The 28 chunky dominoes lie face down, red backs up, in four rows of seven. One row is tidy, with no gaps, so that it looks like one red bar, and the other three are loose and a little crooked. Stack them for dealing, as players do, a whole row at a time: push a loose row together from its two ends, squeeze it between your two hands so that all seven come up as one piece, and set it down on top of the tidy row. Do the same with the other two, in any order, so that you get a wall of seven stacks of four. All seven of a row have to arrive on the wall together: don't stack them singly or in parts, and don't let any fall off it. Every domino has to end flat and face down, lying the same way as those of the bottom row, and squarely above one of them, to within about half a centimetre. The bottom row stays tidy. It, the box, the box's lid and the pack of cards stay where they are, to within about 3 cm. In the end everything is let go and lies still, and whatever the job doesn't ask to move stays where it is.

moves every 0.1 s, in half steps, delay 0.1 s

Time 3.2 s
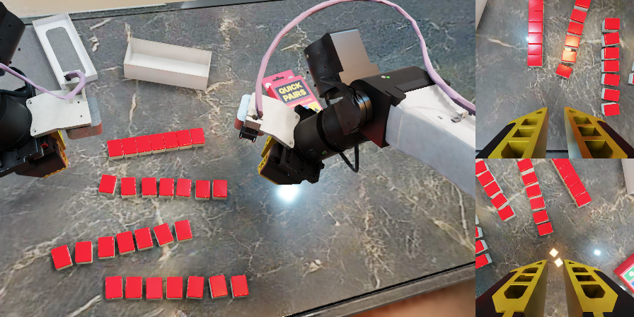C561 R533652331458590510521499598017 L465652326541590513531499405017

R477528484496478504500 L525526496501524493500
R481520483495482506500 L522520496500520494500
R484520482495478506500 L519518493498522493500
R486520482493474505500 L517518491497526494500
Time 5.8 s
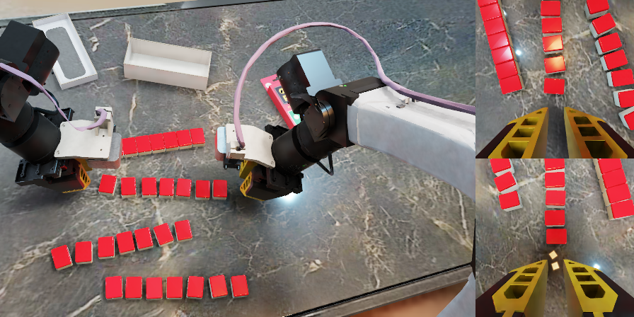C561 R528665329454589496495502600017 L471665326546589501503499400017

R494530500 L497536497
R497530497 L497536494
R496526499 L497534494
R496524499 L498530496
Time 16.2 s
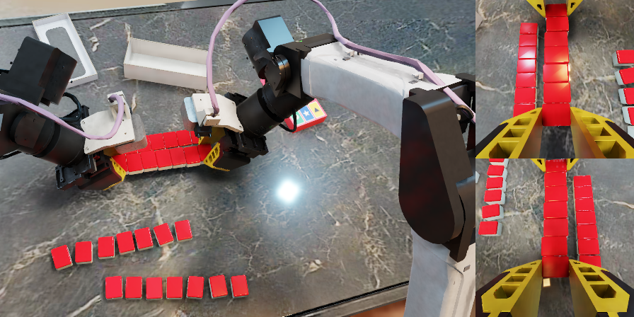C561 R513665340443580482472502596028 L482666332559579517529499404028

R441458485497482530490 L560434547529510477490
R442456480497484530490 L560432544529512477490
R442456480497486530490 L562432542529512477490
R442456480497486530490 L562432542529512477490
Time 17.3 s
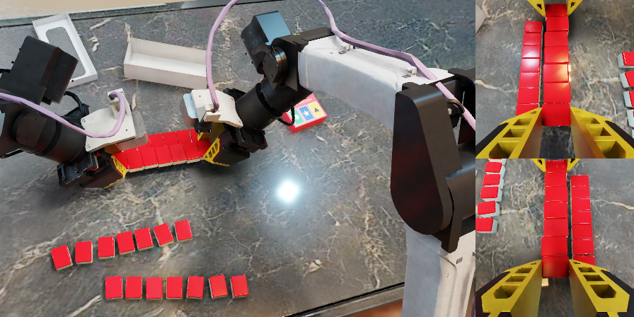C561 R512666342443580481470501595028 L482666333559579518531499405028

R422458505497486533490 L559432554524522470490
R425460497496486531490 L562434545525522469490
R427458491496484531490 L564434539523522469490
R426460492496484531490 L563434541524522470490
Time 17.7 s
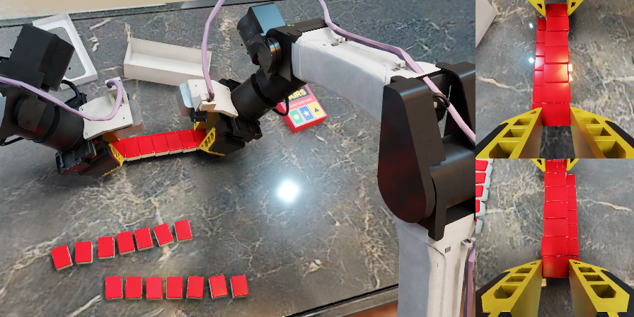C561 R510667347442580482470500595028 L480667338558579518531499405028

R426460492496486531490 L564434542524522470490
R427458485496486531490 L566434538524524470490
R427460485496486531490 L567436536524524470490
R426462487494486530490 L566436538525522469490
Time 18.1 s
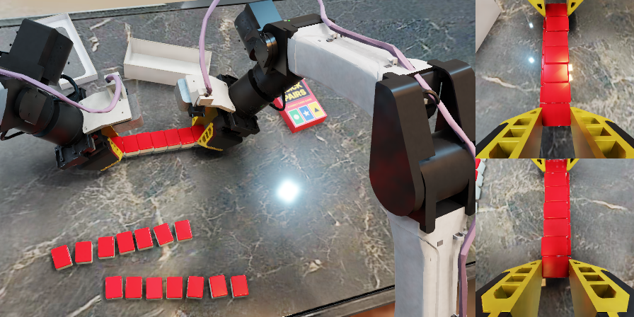C561 R510668350442580482470500595028 L480668341558579518531499405028

R426460484494484530490 L567436533525522469490
R430458479496484531490 L568432529525522469490
R431456475496486531490 L569430528525522469490
R431454475497486530490 L569428528527522470490
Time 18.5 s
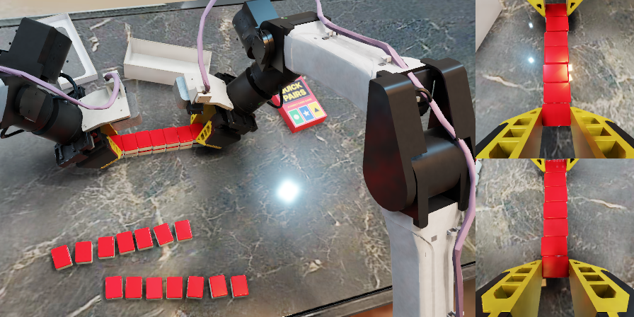C561 R509668351442580481470501595028 L479669342558579518531498405028

R431454475497486530490 L569430528527522470490
R431454475497486530490 L569430528527522470490
R431454475497486530490 L569430528525522469490
R431454475497486530490 L569430528525522469490
R439468472494488527490 L564440528527520473490
R446482470494488524490 L557450530527518476490
R458490472494490519490 L544466523520516481490
R468500476494492513490 L533480517515512487490
R471500479493494510490 L530480514514512488490
R475500480495494509490 L526482513512510489490
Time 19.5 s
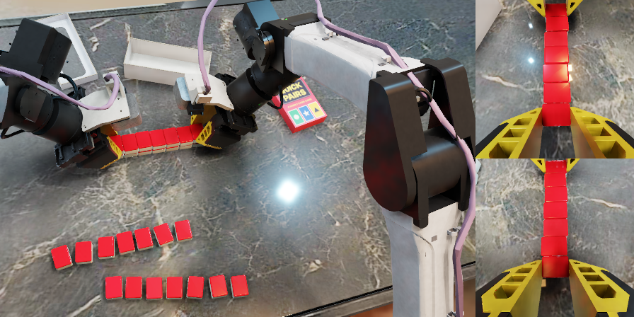C561 R509669351442579481470501595028 L479669342559579518531498405028

R474500481495494509529 L526482513512510489529
R472500480495494509529 L527482511512510489529
R476500481496494507519 L525484512511510491519
R485504484496496504500 L516488509510508495500
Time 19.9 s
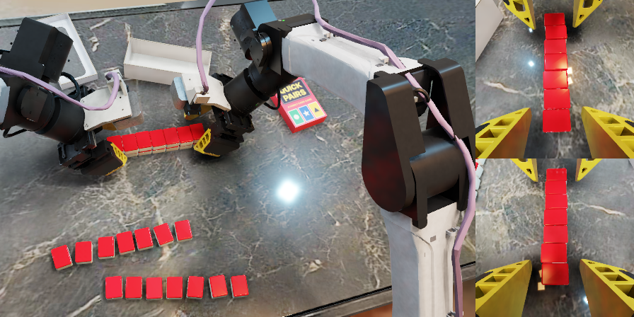C561 R507668350440577480468500595056 L481668342562577518529499404056

R492504488 L510492509508506497500
R494504492 L509492508507504498500
R512476505501500496500 L490476499500498506500
R531450520504504490500 L471460490493492510500
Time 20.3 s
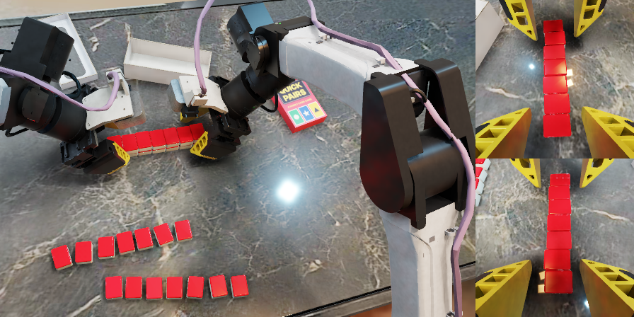C561 R506669349439576479468500595056 L482668342563575518528500404056

R533438505505504488500 L463448472492492512500
R528434490509504487500 L461434462496494513500
R529444462509504484500 L458436445501494514500
R527446446509504484500 L451454426499496516500
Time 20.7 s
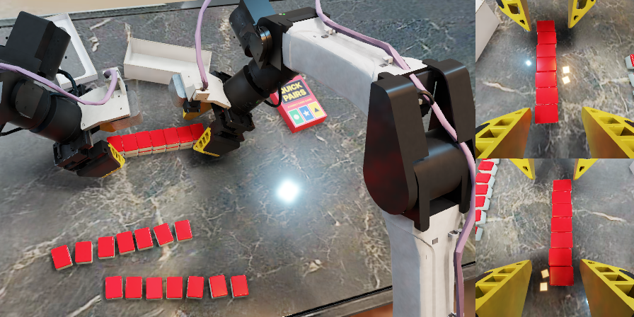C561 R507664348441578478468502595056 L480662338561578516528498404056

R521454447511502485500 L448478418495496517500
R514462445512502487487 L448488418495496517486
R514470448514502488486 L448488418497496516486
R516474452514504488492 L451488423499496516492
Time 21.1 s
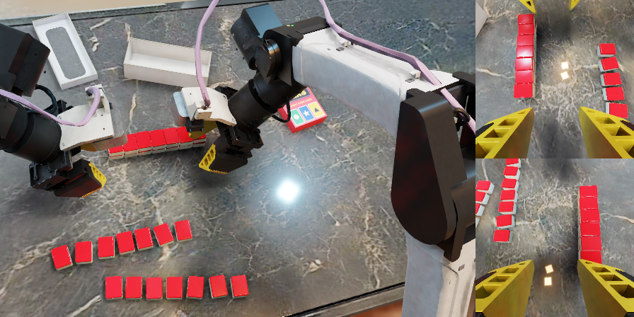C561 R510660336445581477468505594046 L475659326557581514528497404046

R513474455516504488486 L448488423499496516486
R513476455516506488486 L448492423499496516486
R514478458516506488492 L450498425499496516492
R514482461518506489485 L450500425499496516485
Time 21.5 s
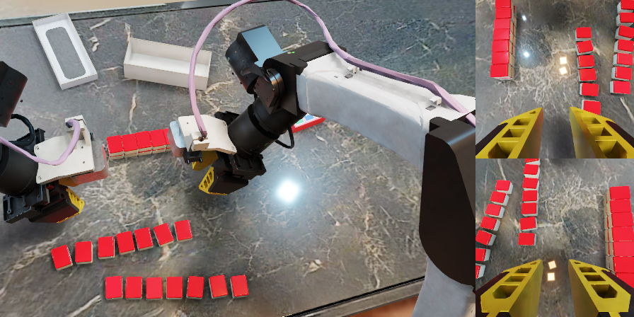C561 R511659325450583477467506594029 L470657313554583513527498404029

R511486470517506491486 L453504433498496514486
R511488473515506492493 L455504440498496514493
R509488481515506492500 L459506450498496514500
R510486492515506495500 L465506461498496511500
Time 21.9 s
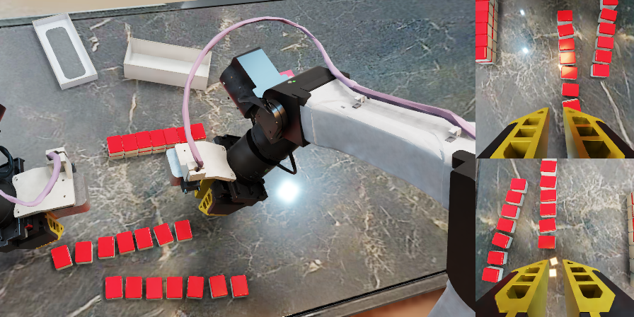C561 R512660315453586478468506595015 L465658303550585513527498404015

R508488500515504495500 L470508468498494511500
R507492504515504495500 L472510472499494510500
R507494504514504496500 L472512474499494510500
R506492503514504496500 L475510477499496510500
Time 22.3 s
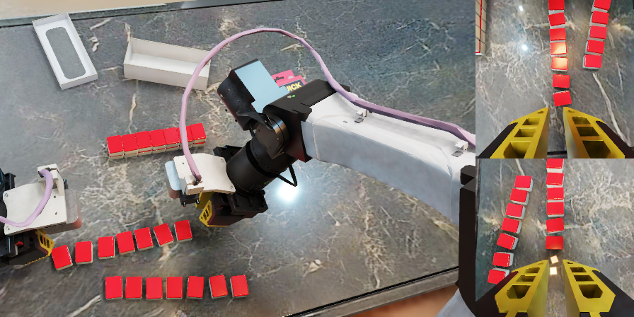C561 R513661313455587479468506595015 L464659299549586512527498404015

R506490505514504496500 L476508481500496508500
R505488507514504496500 L476508481500496508500
R505490507514504496500 L476508479500496508500
R506488508514502496500 L478506486500496508500
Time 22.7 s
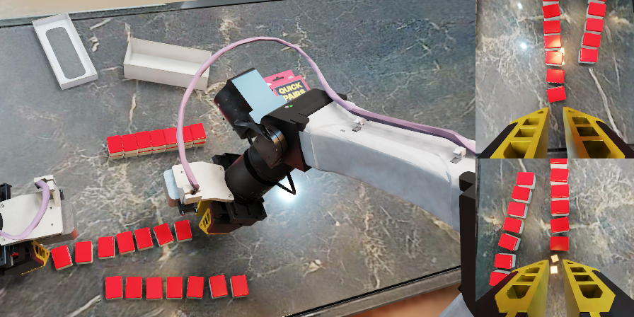C561 R513662311456587480469506595015 L463660296548587511527498404015

R505484513514502499500 L481504491500496508500
R505482515514502499500 L483502495502496507500
R505482515514502499500 L483502495500496506500
R505482515514502499500 L484502494500496506500
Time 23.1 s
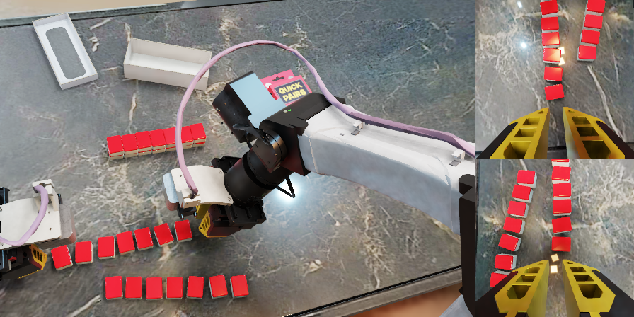C561 R513663310456588480469506595015 L462661295547587512527498404015

R505482515513504498500 L483500495500496506500
R505484513511502499500 L486500495500496506500
R503492508506502500500 L488500495
R502498504 L494502495
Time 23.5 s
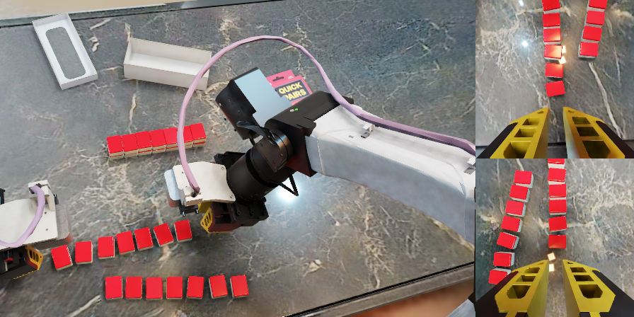C561 R513661312456589485469501595015 L461661295545588513528500404015

L497502497
hold
hold
hold
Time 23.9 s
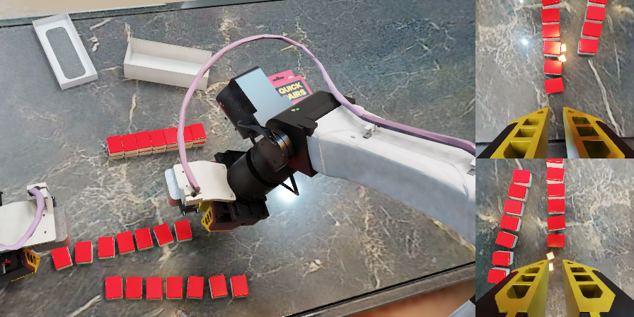C561 R513660312456589486470500595015 L460661295544589513529499404015

R500520500 L500518503
R500536500 L500534503
R501546499 L500544503
R500538500 L502532507
R497536503 L504524514
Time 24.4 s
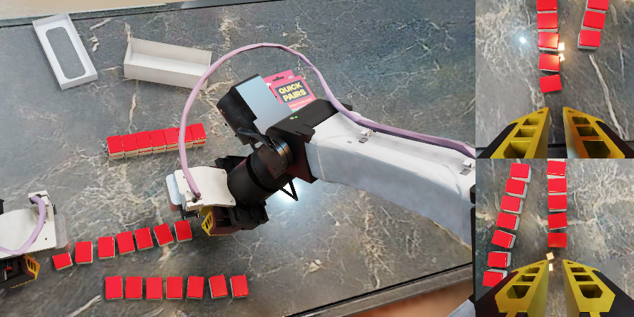C561 R514664311456589486470500595015 L459666293544589511529497404015

R496532504 L505520518507498498500
R499534501 L505524513
R500534500 L503524508
R500532500 L505520510
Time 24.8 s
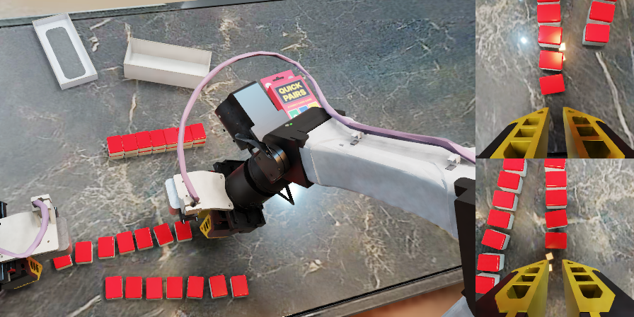C561 R514668312456589486470500595015 L459669294544589512529499404015

R500532500 L505520510
R500532500 L505520510
R501528499 L505516507
R500520500 L505510507
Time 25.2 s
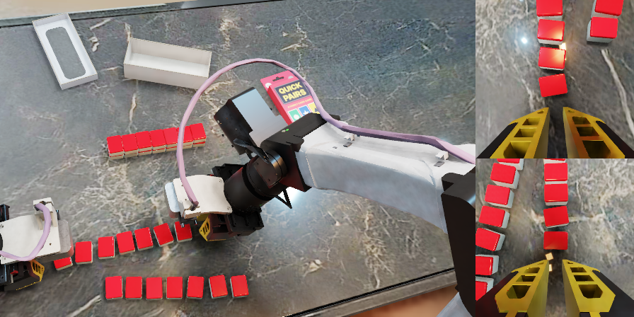C561 R514670312456589487470499595015 L459672294544589512529499404015

R501516499 L505506507
R501514499 L503504506
R503514497 L503504503
R503514497 L503506503
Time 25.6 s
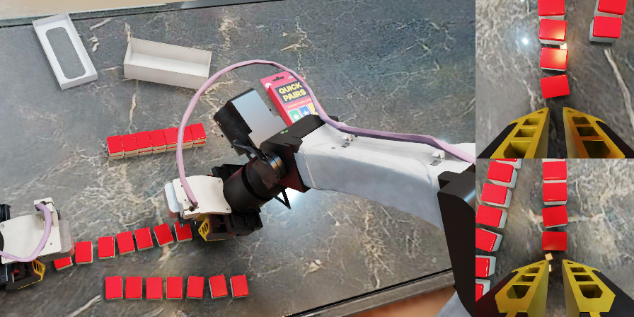C561 R513671312456589487470499595015 L459672295544589513529500404015

R503512497 L503504503
R500508497 L503504500
hold
hold
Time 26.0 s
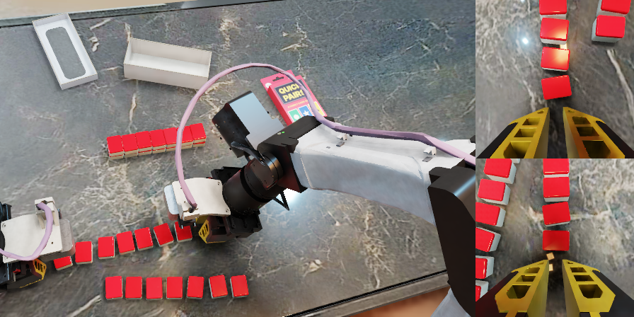C561 R514672312457589486470501595015 L460673295544589514530500405015

hold
hold
R488500495 L511498502
R477500493 L523498507
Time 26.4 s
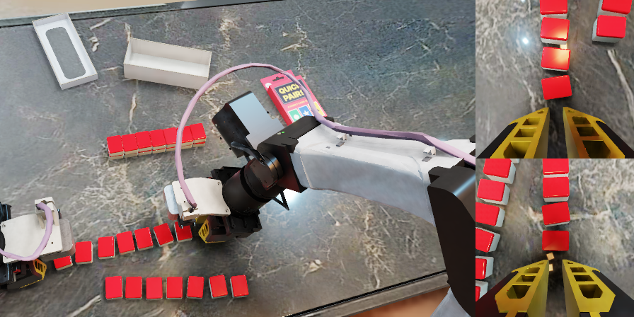C561 R514672312456589486470501595015 L460673295544589514530500405015

R468500490 L533498511
R460498491 L536496517
R460494496 L534492522
R462494500 L531492523
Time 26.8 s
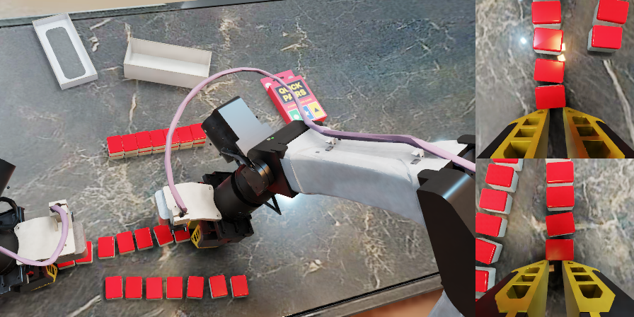C561 R510673310457589484470502595015 L464674295544589512529498404015

R466496502 L527492521
R470496503 L525492520
R478496504 L519492517
R485496505 L513492515
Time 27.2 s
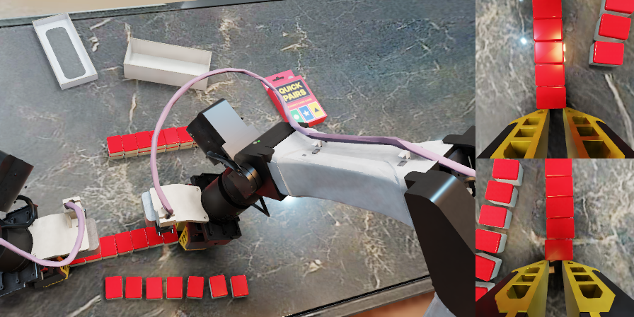C561 R506673309456588484470503595015 L467674296544589512530498405015

R486496506 L511492515
R493496507 L505492513
R498496509 L499492510
R506496508 L495492509
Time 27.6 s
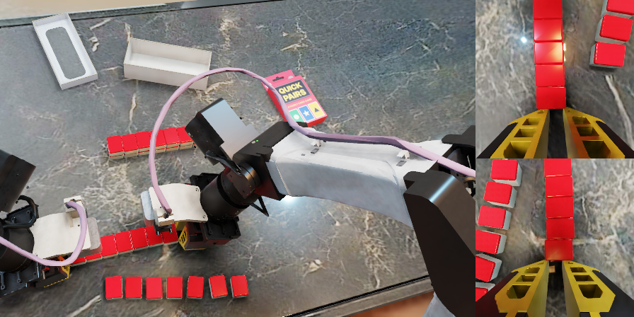C561 R506673309457589484471503596015 L467674296543589512531498405015

R508496510 L492492506
R508496510 L495492506
R506496508 L496492504
R505496507 L499492501503504497500
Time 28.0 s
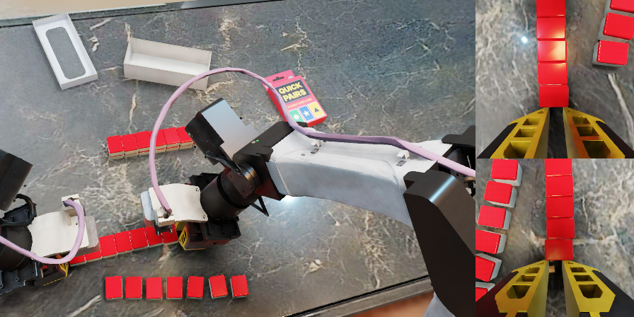C561 R506673309457589484470503595015 L466674297543589513531498405015

R503496508 L499492501503504497500
R503496508 L499492501
R503496508 L501492501503506497500
R503496508 L503492500
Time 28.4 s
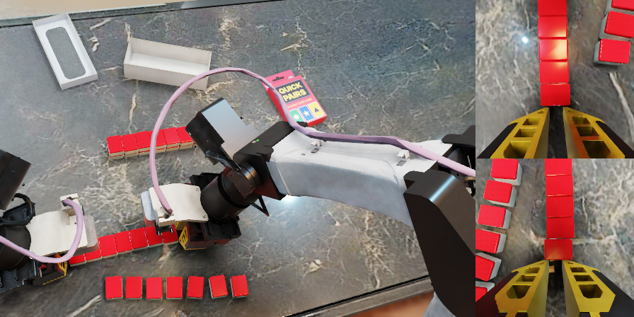C561 R507673309457589484470502595015 L466674297543589513531499405015

R502496504 L503494500
R500496503 L501496501
R499496501 L501496501
R499496501
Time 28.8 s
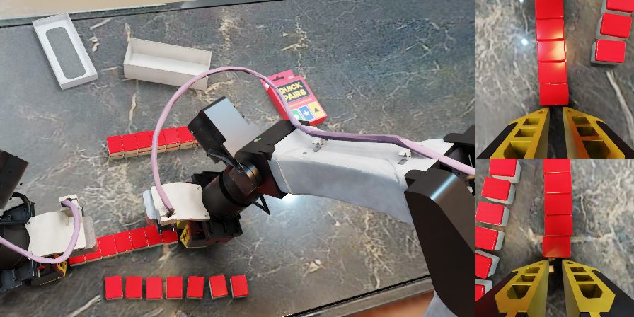C561 R507673310457589484469502595015 L466673297544589513529499404015

R499496501
hold
hold
hold
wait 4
